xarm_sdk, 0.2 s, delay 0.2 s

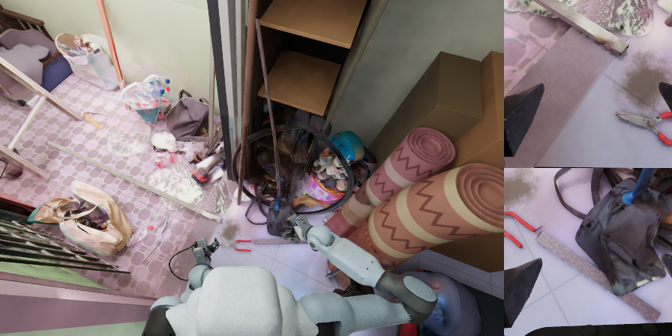R 400 -236 289, 41 25 -88, 58 -81 4, 101. L 363 193 193, 70 6 -71, 19 -98 10, 94. Camera 26 -12 1563, 49 -3 -87, -2 -100 2
right.set_servo_cartesian([400.1, -235.9, 289.3, 177.4, -28.8, 37.0])
right.set_gripper_position(850)
left.set_servo_cartesian([362.8, 192.6, 192.8, 172.1, -43.9, 16.5])
left.set_gripper_position(788)

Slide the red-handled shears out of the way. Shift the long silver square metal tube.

right.set_servo_cartesian([396.5, -198.8, 253.1, 177.1, -27.0, 44.7])
left.set_servo_cartesian([392.0, 188.8, 172.9, 171.4, -39.6, 24.7])
left.set_gripper_position(722)
